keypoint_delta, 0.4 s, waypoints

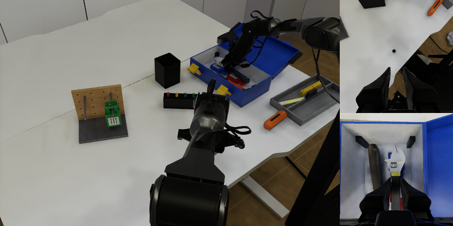R 236 752 1076, -23 92 30, 78 -1 62, 20. L 96 634 547, 6 94 33, 98 0 -18, 29. Camera 803, 0 68 73, 100 0 0

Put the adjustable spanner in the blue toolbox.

R498509500491501490515500509 L502500499497500502497499501
